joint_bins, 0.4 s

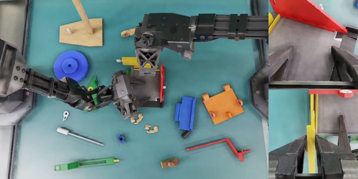R joints -11 26 -5 -1 70 169, 102 -13 97, 2 3 -100, -100 3 -1, 10. L joints -7 29 42 -31 -44 14, 16 -8 17, 26 -83 -49, -96 -29 0, 51. Camera -156 -7 792, 22 4 -97, 0 -100 -5

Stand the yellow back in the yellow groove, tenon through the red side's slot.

128 128 128 128 129 128 0 128 133 126 130 125 125 173
